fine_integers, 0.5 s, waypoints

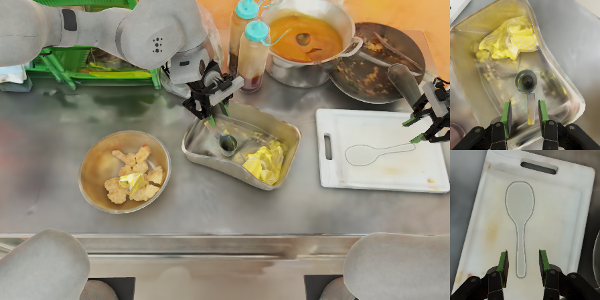R 416 -506 112, -4 42 -91, 98 18 4, 44. L 442 1 148, -27 -29 -92, -63 77 -6, 39. Camera -15 -2 855, 45 -2 -89, -1 -100 1
41584,-50564,11166,-17805,-21629,-4363,4446,44184,76,14802,9137,-26099,2646,3940

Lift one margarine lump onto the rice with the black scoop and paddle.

39836,-50566,15603,-17930,-21362,-3850,4400,44327,1077,18862,9090,-26200,2426,3921
